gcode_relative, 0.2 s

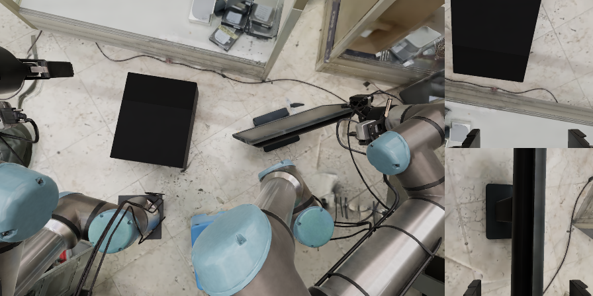R 321 -424 378, 26 13 -96, 91 31 29, 87. L 375 347 605, 45 2 -89, -1 100 1, 88. Camera 149 1 1056, 12 -4 -99, -1 -100 3

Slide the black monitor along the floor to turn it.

T1 G91 G1 X2.0 Y0.6 Z-5.2 A0.0 B-0.1 C0.1 S87.2
